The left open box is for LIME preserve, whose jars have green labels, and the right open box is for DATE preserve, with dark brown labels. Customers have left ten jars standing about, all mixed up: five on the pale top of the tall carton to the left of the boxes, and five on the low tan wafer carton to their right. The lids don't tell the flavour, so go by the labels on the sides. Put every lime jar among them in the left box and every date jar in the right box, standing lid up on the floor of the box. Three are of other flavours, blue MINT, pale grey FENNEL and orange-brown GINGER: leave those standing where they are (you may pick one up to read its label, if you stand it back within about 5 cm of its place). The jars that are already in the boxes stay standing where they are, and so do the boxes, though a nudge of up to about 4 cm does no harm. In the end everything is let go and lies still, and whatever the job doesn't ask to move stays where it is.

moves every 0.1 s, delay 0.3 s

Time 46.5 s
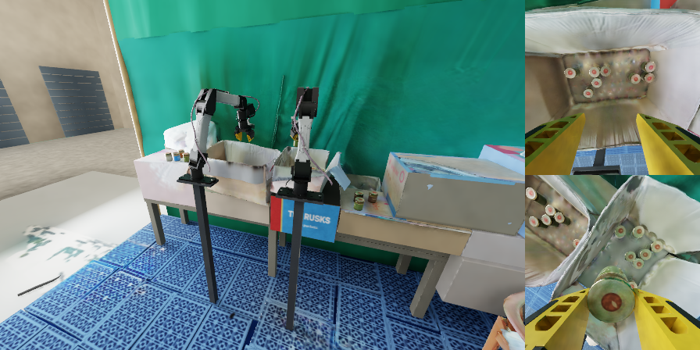C523 R553568556485594531595504532048 L469573575506598520590503457064

R465498513503497498490 L458493503499493499500
R466500516503498498490 L458493502499493498500
R466503516503498498490 L459492502500493498500
R466505516503497498490 L459493502500493498500
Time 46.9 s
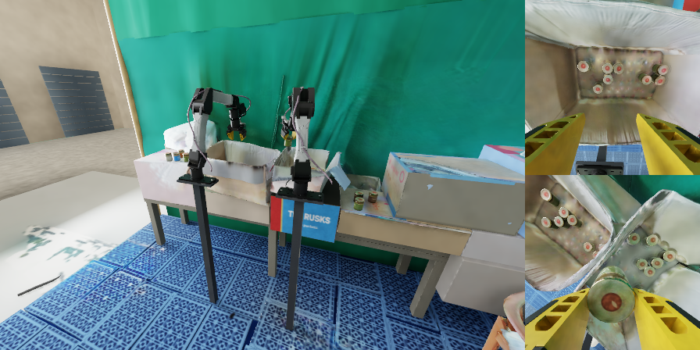C523 R539568558483594530592504538048 L456573580504598519595502468064

R467505517503497498490 L460493502499493499500
R468509516503497497490 L460494502499493499500
R469512516503497497490 L461494504500493499500
R471514515503497497490 L462494506501493498500
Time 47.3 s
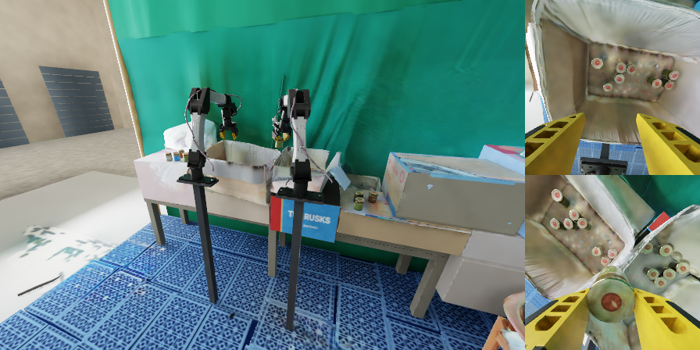C523 R525571562481594528590505544048 L442572583502598518598502478064

R473518515502497498490 L462494507500493498500
R474520514503497498490 L463495508500493498500
R475521514503497498490 L464497511500493498500
R477525512502496497490 L464501511500493499500
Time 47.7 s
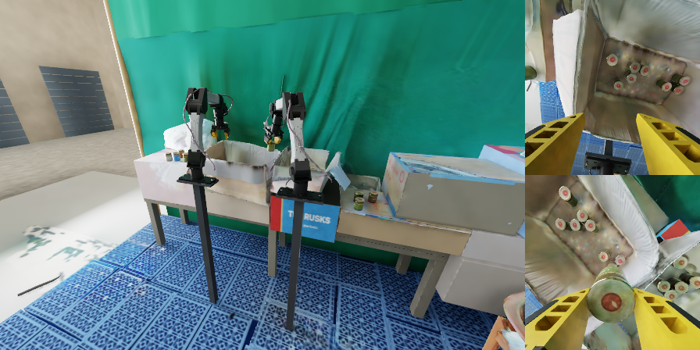C523 R513578565480594527587504549048 L428572585500599515599502489064

R478529510501496497490 L464503511499493499500
R480530510501496497490 L464502511499493499500
R481530509502496497490 L464503511500493499500
R481531509502496497490 L463505511500493498500
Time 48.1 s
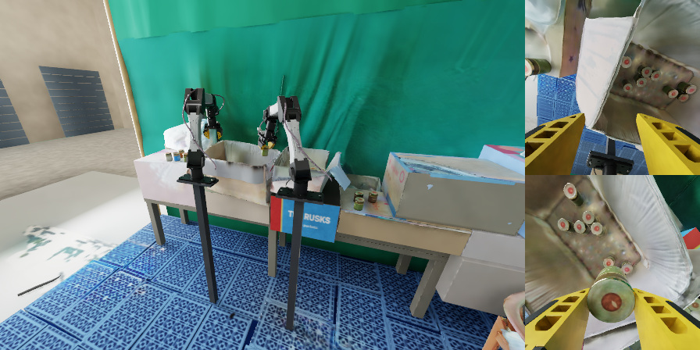C523 R503588568479594525584504554048 L415572589499599514600501500064

R482533508501496497490 L464505510500493498500
R483537506500496496490 L464507511500492499500
R483537507501496496490 L465508510500492499500
R483533509502495497490 L465509510500492499500
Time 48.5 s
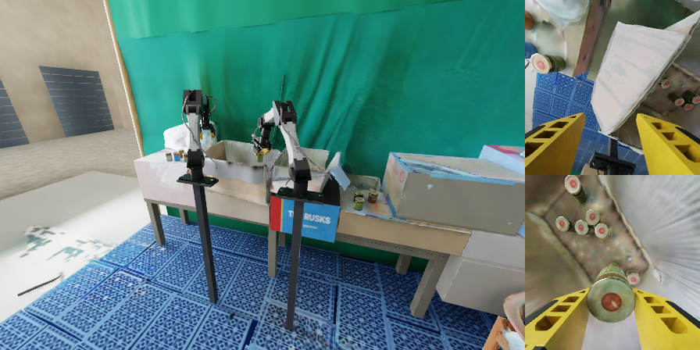C523 R495599570478595524581504559048 L402575592498599512599501510064

R483530511503495497490 L464510510500492499500
R484530512503495498490 L463511510500492499500
R484530512504495498490 L464512510500493499500
R487533511504496498490 L464513510500492499500
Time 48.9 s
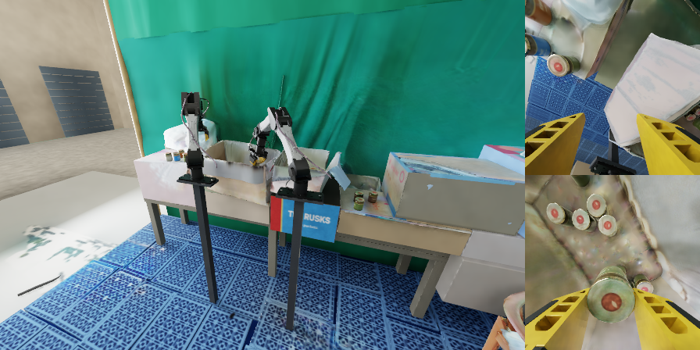C523 R489614570479596519578505562048 L389578596497599510598501521064

R489535510503496498490 L465513510500492499500
R491535509503496497490 L465513509500492499500
R495534508503497498490 L467513508500492499500
R497529508504497498490 L471513507500493499500
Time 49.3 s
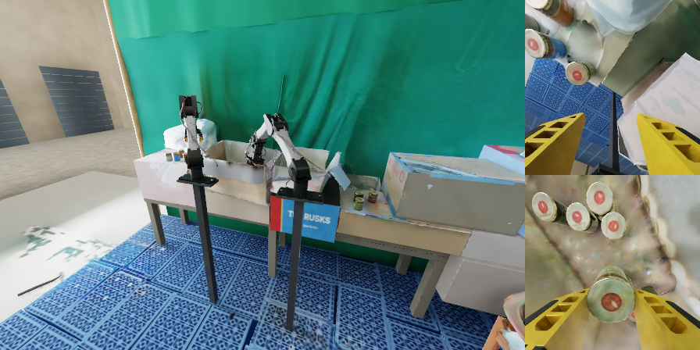C523 R484627571478596519576504565048 L377583599496599509595501530064

R499523508504498498490 L476511506500494499500
R499518508504498498490 L481508505500495499500
R499514507504498498490 L484506504500495499500
R499510508504498498490 L489506503501496500500
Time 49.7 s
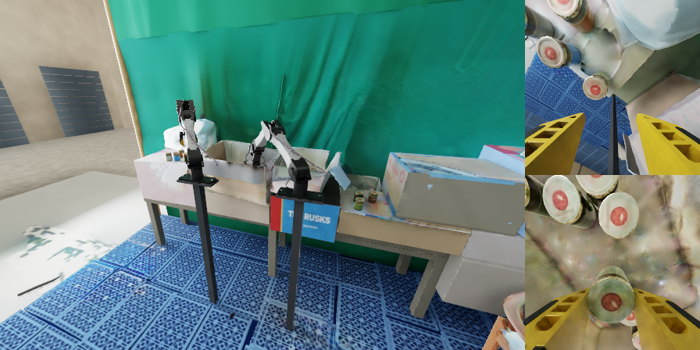C523 R482640572479596518575504566048 L366589602496600508593501538064

R500507508504499498490 L492506501501497500500
R500506509504499498490 L494507500
R500505509504499498490 L494509500500497499500
R500505509504499498490 L494511500500497499500
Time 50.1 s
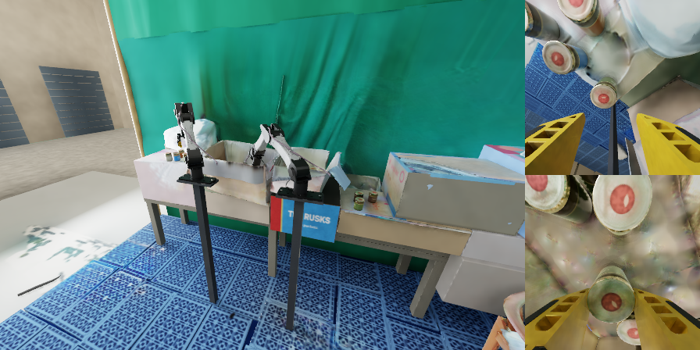C523 R482646571479596517575504567048 L362591603496600507591501541064

R500505508504499499490 L494511500
R500504508504499499490 L495508500
R500504508504499498490 L497507498
R500503508504499499490 L498507497
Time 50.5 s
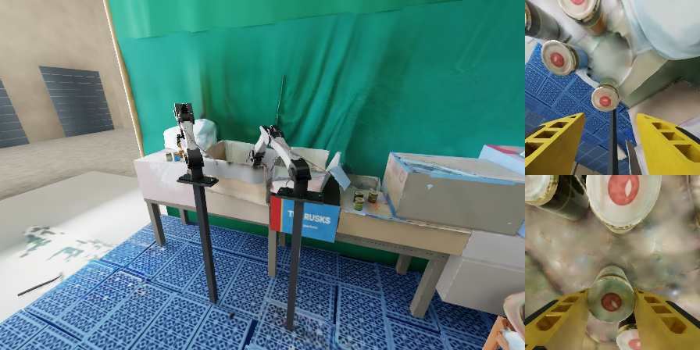C523 R482649571479596517575504566048 L360593604496600507591501542064

R500504508504499499490 L498507497
R500503508504499498490 L498507497
R500503508504499498490 L498507497
R500503508504499499490 L499507496
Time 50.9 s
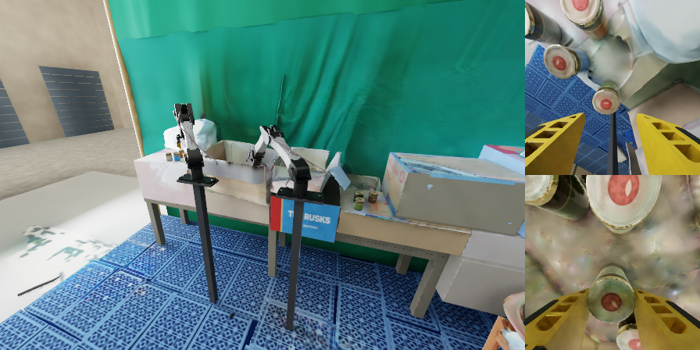C523 R482649571479596517575504566048 L360593604495600508591501542064

R499503508504498499490 L501505497
R499503507503498499490 L502503499
R499503508504499499490 L501500500
R500503508504499499490
R500503508504499499490
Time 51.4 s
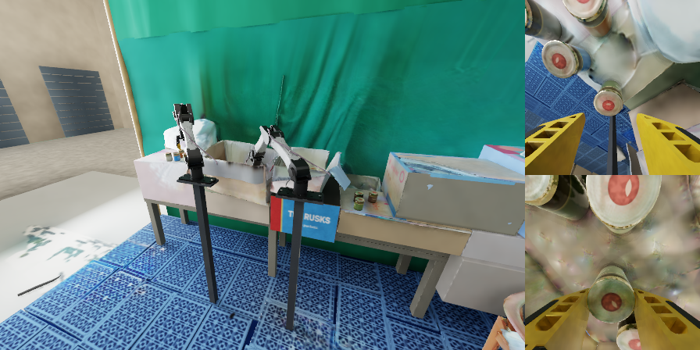C523 R482649571479596517575504566048 L359595604496600507590501543064

R500503508504499499490
R500503508504499499490
R500503508504499498517 L498514498
R500503508504499498518 L496527496
R502503504502499498512 L498532494
R504502500 L498527496
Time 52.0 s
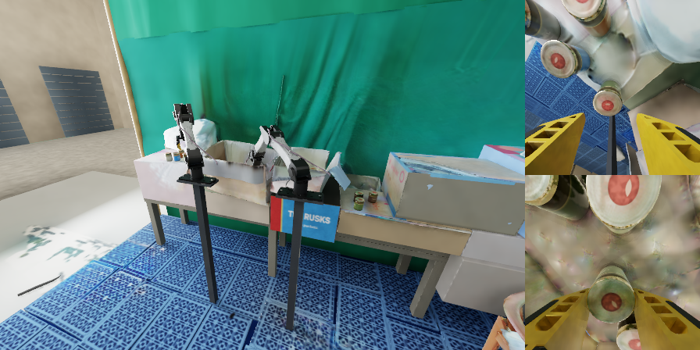C523 R481649572479596518575504567050 L359596604496600508590500543064

R503494500 L499514499
R503487500 L500506500
R503478500
R502468501
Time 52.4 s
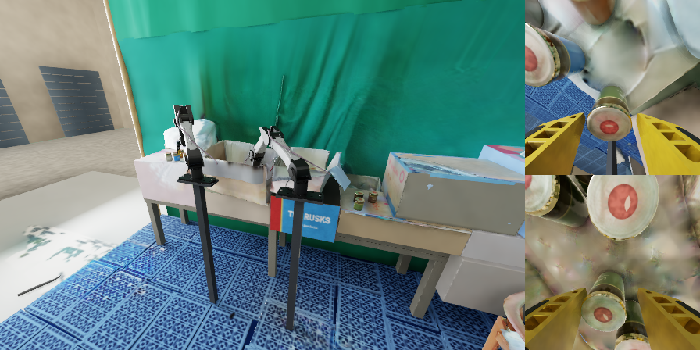C523 R481649573478595520574502568064 L358606603496600507590500544064

R501453503502502500500
R500437505503503501500
R501427505505505502500
R502426502505507502500
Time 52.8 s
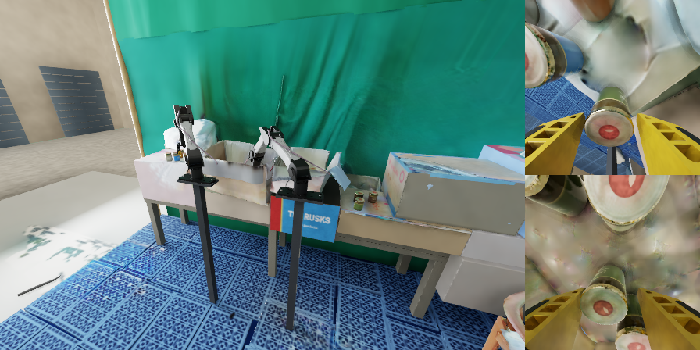C523 R482649571482597516574503568064 L359607603496600507590500544064

R504443498502507502500
R507451493500509501500 L500500500500500500472
R511453488499510500500 L500500500500500500472
R510458489499509501500 L500500500500500500488
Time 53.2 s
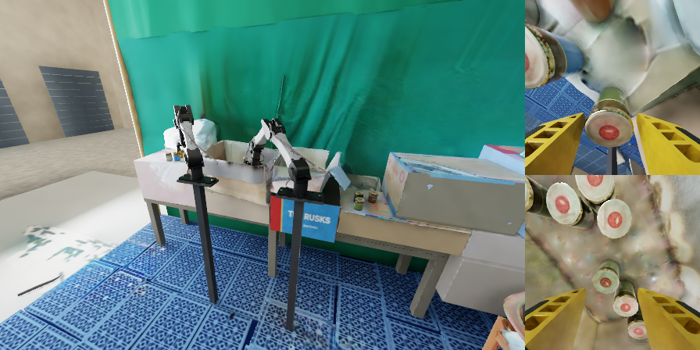C523 R483633572482596520575500566064 L358607603496600507590500544064

R511450493501510501500 L500500500500500500488
R514446491500512501500 L500500500500500500488
R514454492500511501500
R517451493501512501500 L500490500501500501490
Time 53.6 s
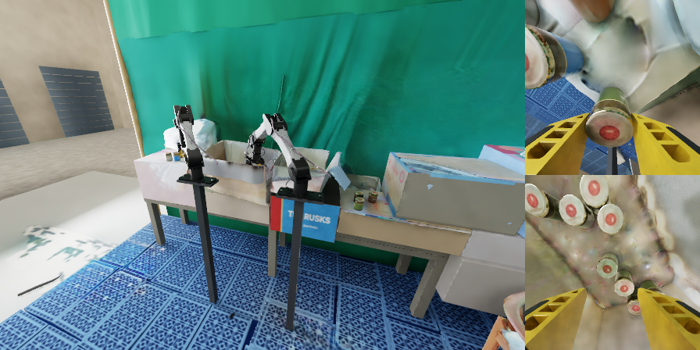C523 R485624570485597519579501561064 L358607603496600507590500544049

R523449490500514501500 L500481500503500502490
R530446489500516500500 L501465500505500503490
R535442491501517500500 L501450499507500504490
R538445490500518500500 L509432495508502504490
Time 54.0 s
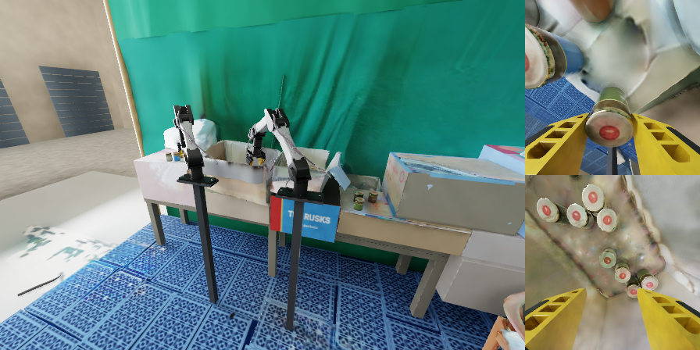C523 R488613567488598518584501555064 L358607603496600507590500544049

R540449489500518501500 L517416493510504505490
R528462494501514501500 L513427497510503505490
R517472496502510502500 L509447502509503505490
R508481496502506501500 L506470503506502503490
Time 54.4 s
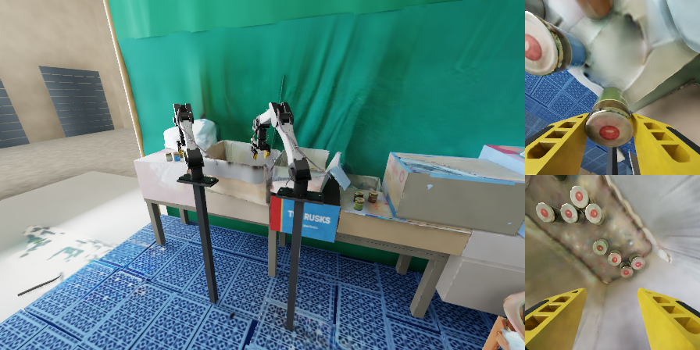C523 R497600564493598516591500542064 L360601600497600507590500544049

R504483496502504502500 L505479502504501502490
R504483496502503501500 L504479501504501502490
R504483496502503501500 L504479502504501502490
R503485496502502501500 L504479501504501502490
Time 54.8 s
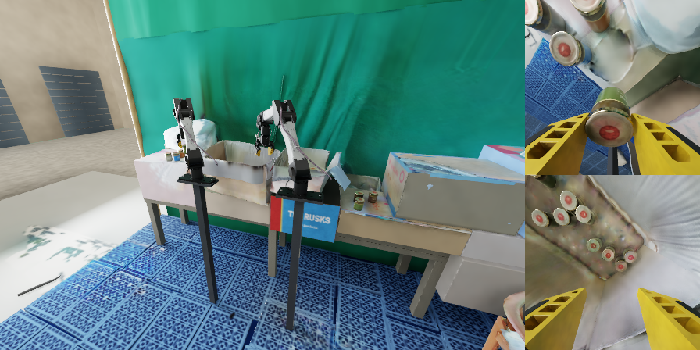C523 R502596564494598517594500535064 L361590599494599512591500542049

R502491497 L503482502504501502490
R502499496 L501487501503500501490
R502504497 L500496500
R501504498
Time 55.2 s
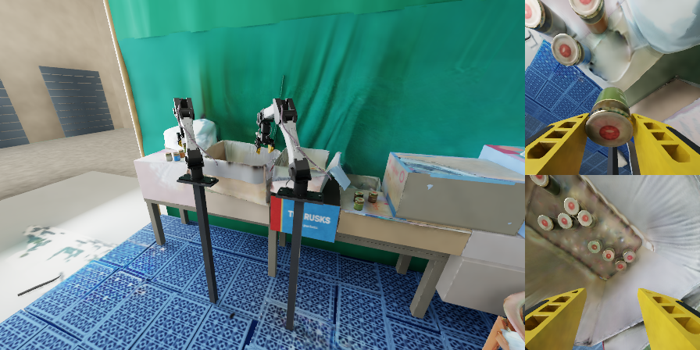C523 R502591563493598520594500533064 L362587600494599514591500542049

L499503500
L499503500
L499503500
L499503500
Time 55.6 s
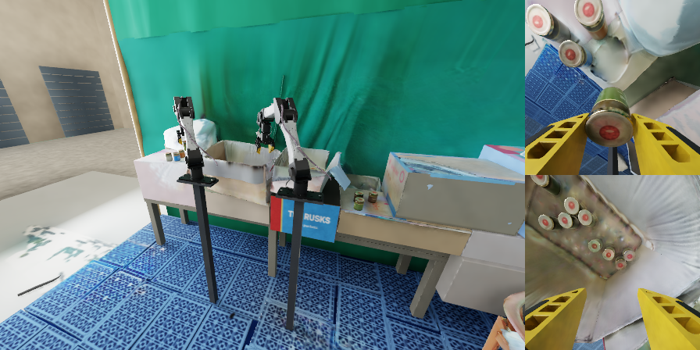C523 R503591563493598519594500533064 L363585600493598516591500541049

L499503500
L499502500
L500503500
L500502501
L500502501
L499502501
R513494497498505500500 L510496494499502500490
R525486493497509499500 L520490488499504500490
R529481495498511500500 L524487485499505500490
R532474496501512500500 L529476484501506501490
R533471495502513501500 L529469483502506501490
R535471493501513500500 L530470481502507501490
R537476490500514500500 L531473481501507501490
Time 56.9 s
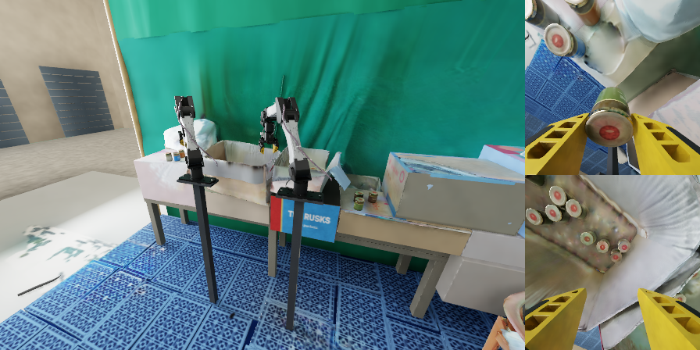C523 R510590560497599513597500525064 L368585596495599512592500539049

R538481490500514500500 L532476480501507500490
R538483489500514500500 L532477480500507500490
R539486487499514501500 L531477480501507500490
R539489486499514501500 L531477480501506501490
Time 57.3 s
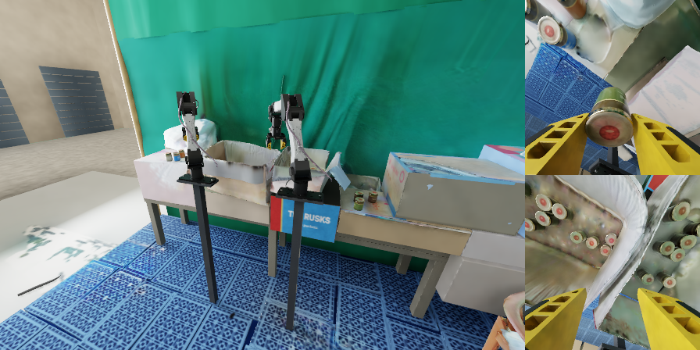C523 R523583557499599512599500511064 L377577591496599512595500533049

R538491486499513501500 L531478479501506501490
R537492485499513501500 L532479479500506500490
R537493485499512501500 L531481479500505500490
R537493485499512501500 L530483479500505500490
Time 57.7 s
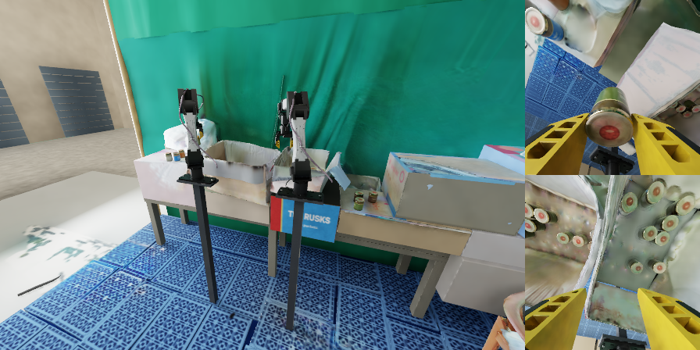C523 R537580552501600510600500496064 L388571585497599512597500525049

R537494485499512502500 L532486479500505500490
R537495485499512502500 L533489479500505501490
R536496485499512502500 L533491479500505501490
R535496485500511502500 L532499480500505501490
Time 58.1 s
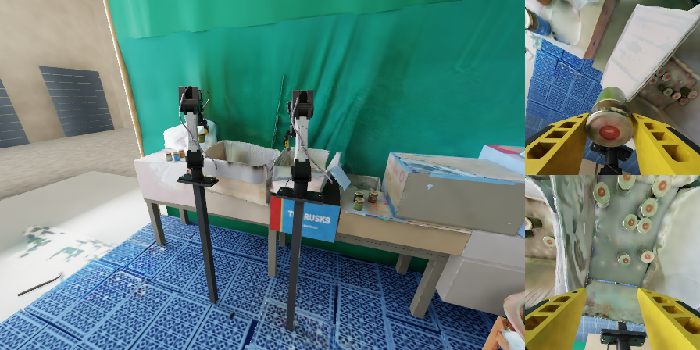C523 R550579547502600506598499481064 L398565579499599511599499517049

R535496485500511502500 L531506482500504500490
R535496484500511503500 L531511483500504500490
R536497485500511503500 L528517488501504501490
R535498485500510503500 L526522489501504501490
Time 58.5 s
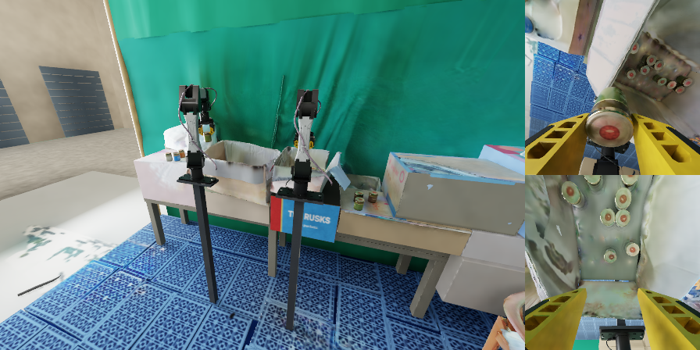C523 R564579542502600504594499467064 L411564573500600510600499508049

R533498486500509503500 L524524490500504501490
R533499487500509503500 L522527490500503501490
R535500489500509504500 L521527492501503501490
R536500492501509504500 L520527492501503501490
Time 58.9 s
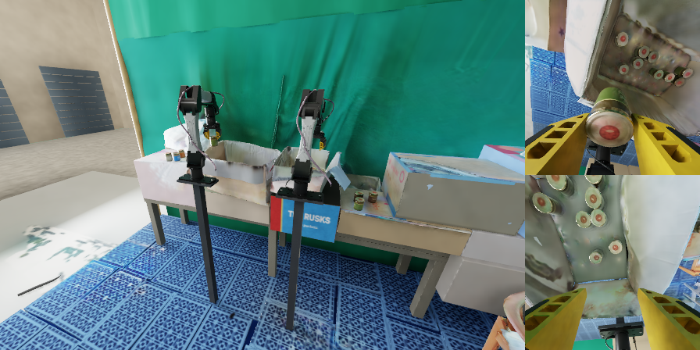C523 R579579536502600501588499452064 L421571569502600509600498500049

R538503495501510504500 L519528492501503501490
R537506495500510504500 L519529493501504502490
R537508495500510504500 L518530493500504502490
R538509495501510504500 L518531493500504502490
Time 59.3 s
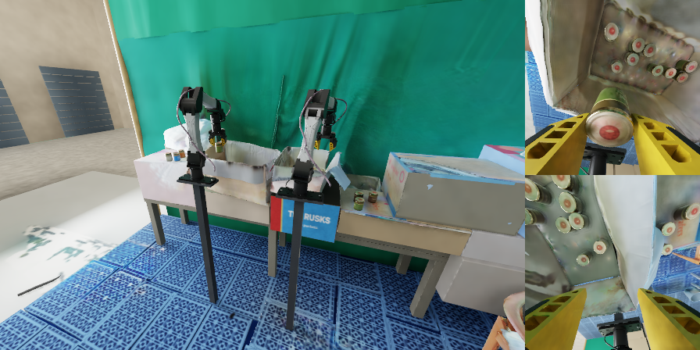C523 R591578529501600500580499441064 L429581567502600508600498494049

R538510494501510504500 L517535493499503502490
R538511494501510504500 L516538492498503503490
R537514495501510504500 L516540491497503504490
R538517496501511504500 L516540491497504504490
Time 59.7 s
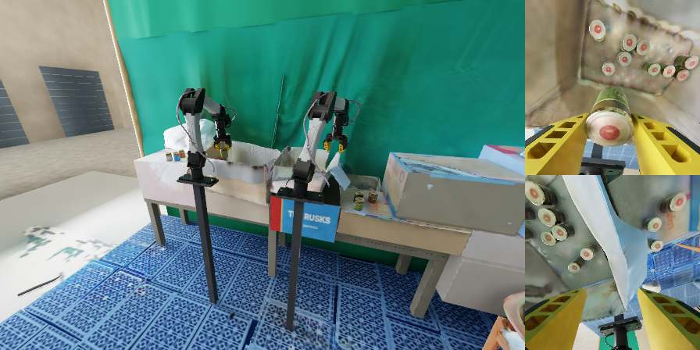C523 R605580524498600498571500430064 L437589566504599511599497487049

R537519496501511504500 L515539492498504504490
R536523496501512504500 L514539492498503504490
R534526497501513504500 L514539491498503504490
R532527497501513504500 L514539491498503504490
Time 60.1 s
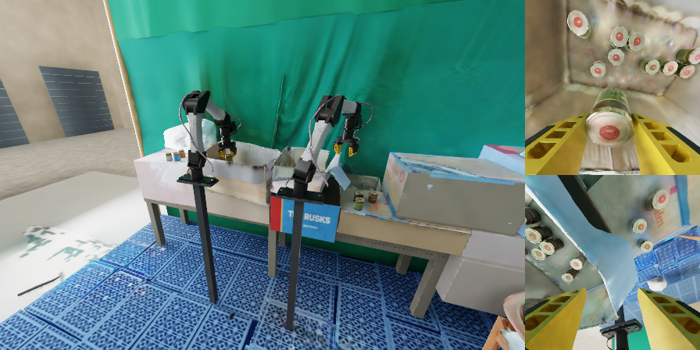C523 R618583520496600497561500421064 L444600564505599510598497481049

R530531498501513503500 L513539491498503504490
R529534499501513503500 L512540491498503504490
R527536499501513503500 L511540491498503504490
R525540500501513503500 L508542490498503504490
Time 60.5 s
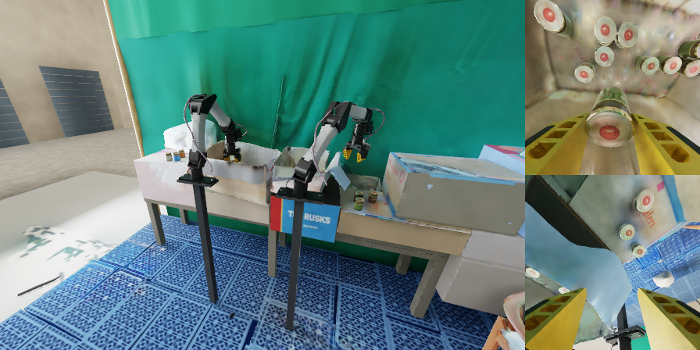C523 R629590516493600496550500414064 L451611563505599510597497475049

R523543500502513502500 L505543491499502504490
R521543501502512502500 L503543491499501504490
R515545500501512502500 L499544491498501504490
R510545500501511502500 L496543492498500504490
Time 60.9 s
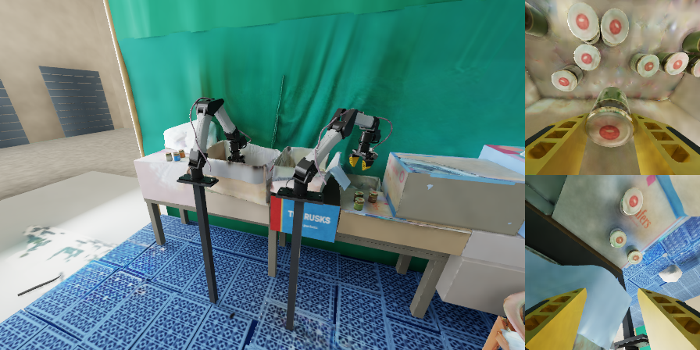C523 R637601513491599495539499408064 L457623562506599510595497470049

R505542500501509503500 L493539492498499504490
R499539497500507505500 L493532492498499504490
R497537497500506505500 L493526492499499504490
R495534498500505504500 L494522493499500504490
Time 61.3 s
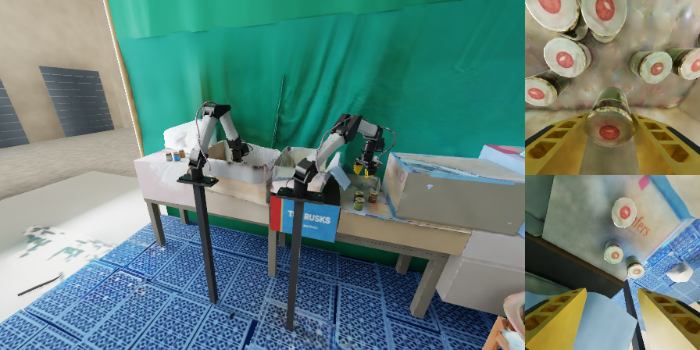C523 R643612512492600497528499404064 L460636562506599509595497468049

R495531499500504504500 L493520493499500504490
R494528499500503504500 L493518494499499504490
R495525499500503504500 L494515495500499503490
R495524499500502505500 L494514496500499503490
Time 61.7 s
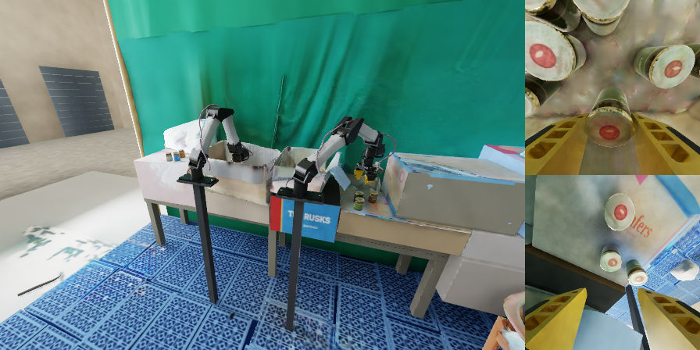C523 R644620511492600497523499403064 L460642561505599508595498468049

R496525500500502504500 L494514495500500503490
R496525501501502504500 L493515494499499504490
R496523501501502503500 L493514494499499503490
R495520500500501504500 L494511495500499503490
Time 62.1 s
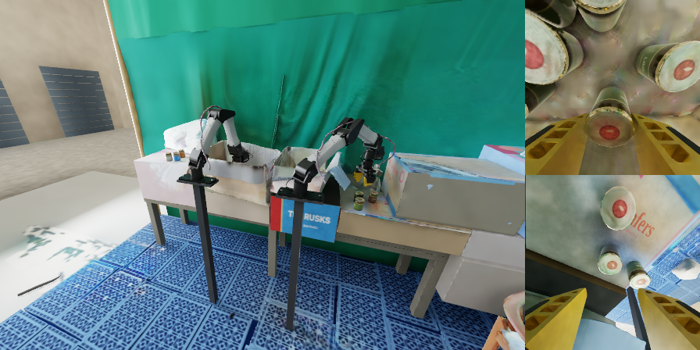C523 R644623511491600497522499402064 L460645561505599509595498468049

R494518500500501504500 L495508496
R495516500500501504500 L494508495500500503490
R495515500501501504500 L493508495499500503490
R495515500501501504500 L493508495499500503490
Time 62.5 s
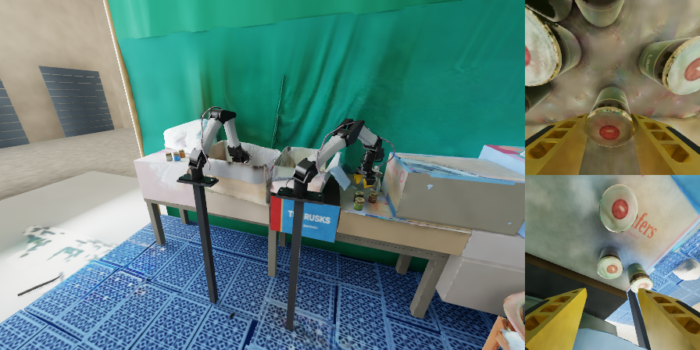C523 R644625511491600497521499402064 L459647561505600508595498468049

R495515500501501504500 L494506495499500503490
R496513501500501503500 L496504497
R498508501 L498501499
R500502502
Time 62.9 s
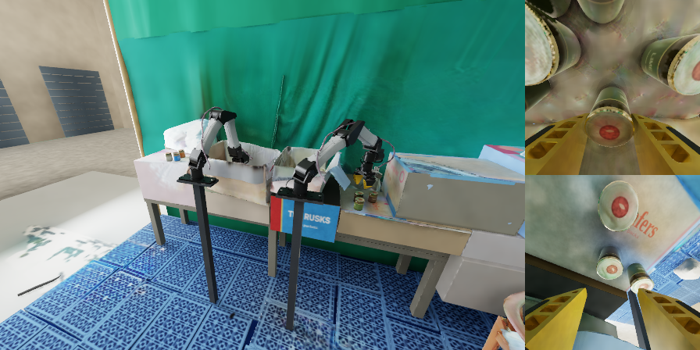C523 R644627511490599497521499402064 L459649561504600508595499468049

R502498503
R502498502
R502498502
R502498502
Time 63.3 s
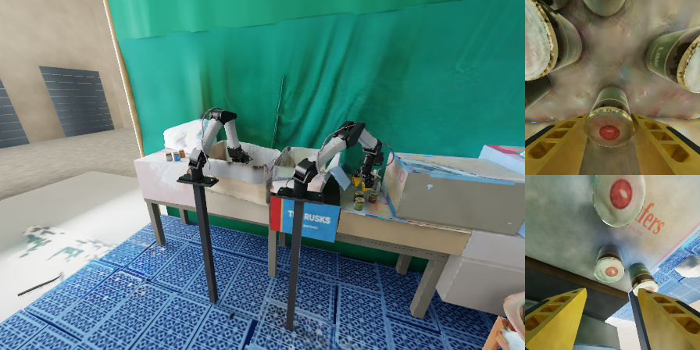C523 R642630510487599497520499402064 L458649560502600508595500468049

R502498501
R502498501
R502498501
R502498501
R502498501
R502513503 L500500500500500500516
R501528504 L500500500500500500516
R498537502 L500500500500500500511
R494540498498500503500 L500499500
R494527497499500503500 L500494500
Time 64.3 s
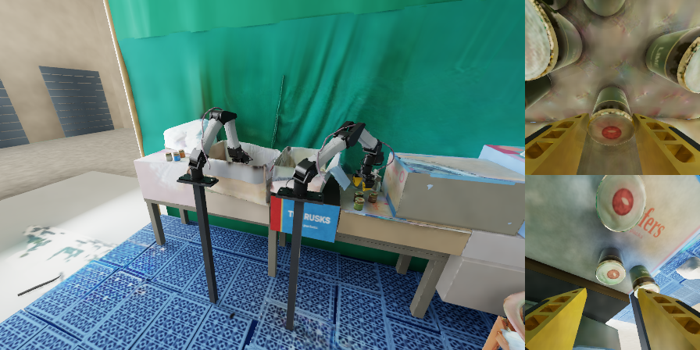C523 R644631511490599498520500402064 L458649560502600508595500468058

R495515497 L500488500
R497505498 L500480500
R496503499 L502472502
R495503499 L505463506503499498500
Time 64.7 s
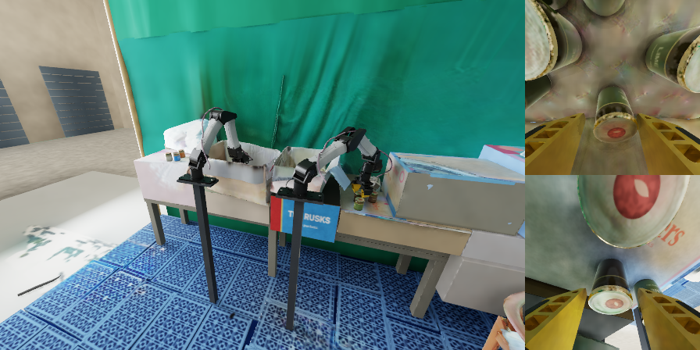C523 R644642511489599498520500402064 L458649560502600508595500468063

R495503498 L506459507504499498500
R495503498 L506455507504499498500
R495503498 L506452508504499497500
R496504498499500501472 L507449510505498497500
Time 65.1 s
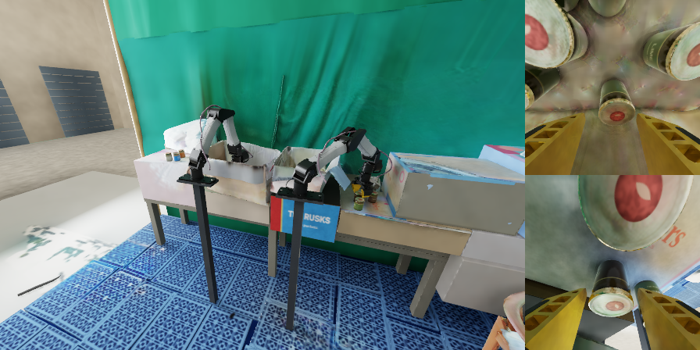C523 R644642511489599498520500402064 L457643559501600506595501468064

R496504498499500501472 L508447513506498496500
R497503498499500501487 L506446518508497495500
R497502498499500501491 L503445521509497495500
R497493498499500500491 L495447522509497495500
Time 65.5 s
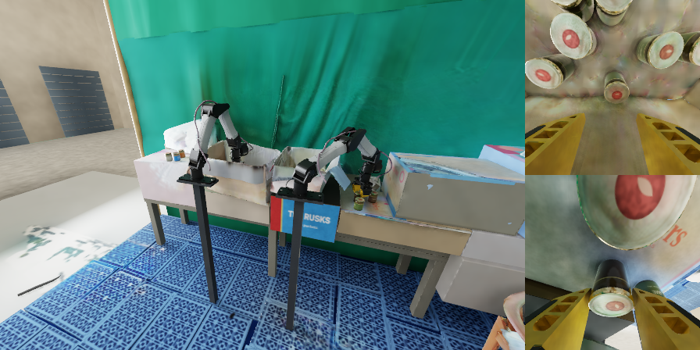C523 R644642511489599498520500402048 L456630557500600505595501469064

R497484498500500499491 L488449524509497496500
R498468498 L482451524509497496500
R500452499500500497490 L481452524509498497500
R507431503501498494490 L479452523509499497500
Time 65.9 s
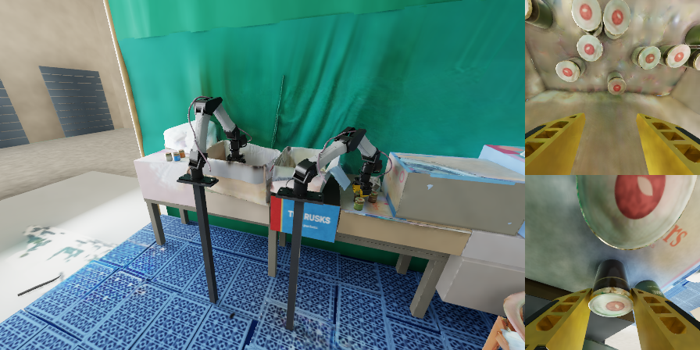C523 R644642511489599498520500402047 L455617559502600509596500472064

R518411509504496490490 L479451523509500497500
R523422512505496489490 L487462519508501497500
R525419515507493487490 L488462519508501497500
R519417513505489490490 L484460517507500498500
